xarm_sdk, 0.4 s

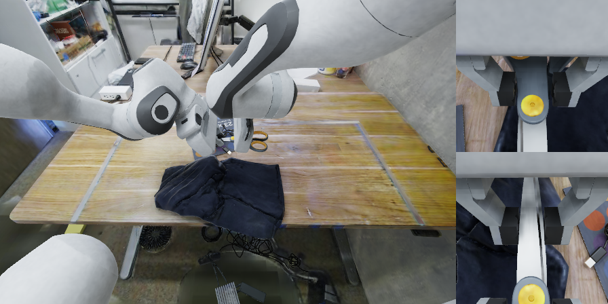R 489 6 173, 0 21 -98, 100 0 0, 25. L 490 57 169, 0 -58 -81, -100 0 0, 15. Camera 11 24 616, 69 1 -73, 0 -100 -2
right.set_servo_cartesian([488.7, 6.2, 173.0, 179.9, -12.0, 89.8])
right.set_gripper_position(274)
left.set_servo_cartesian([489.9, 57.3, 168.8, 179.9, -35.5, -90.1])
left.set_gripper_position(168)

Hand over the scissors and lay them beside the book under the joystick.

right.set_servo_cartesian([487.8, 6.7, 173.0, 180.4, -12.2, 90.2])
right.set_gripper_position(595)
left.set_servo_cartesian([491.0, 59.8, 169.9, 180.1, -35.0, -90.1])
left.set_gripper_position(0)
